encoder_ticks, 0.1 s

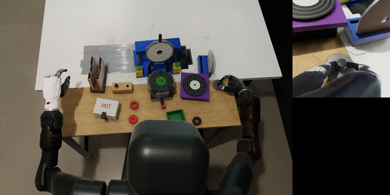R joints -41 -35 9 41 -26 2 31, 583 -323 23, 29 65 -70, 95 -30 12, 17, tips -19 87 180, -20 125 190, -27 87 128, -44 92 126, -64 97 121. L joints -12 43 10 -12 28 7 0, 481 396 239, 83 -36 -43, 53 25 81, 23, tips -2 104 163, -4 152 168, 13 111 115, 30 104 112, 46 110 111. Camera -16 42 1180, 40 1 -92, 5 -100 1
1581,1651,2148,2519,1758,2076,2400,17,-19,87,180,-20,125,190,-27,87,128,-44,92,126,-64,97,121,1913,2534,2165,1916,2370,2132,2047,23,-2,104,163,-4,152,168,13,111,115,30,104,112,46,110,111

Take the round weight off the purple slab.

1580,1651,2148,2520,1758,2076,2399,0,-19,87,180,-20,125,190,-27,87,128,-44,92,126,-64,97,121,1913,2534,2165,1916,2370,2132,2047,30,-2,104,163,-4,151,168,13,111,115,30,104,112,46,110,111
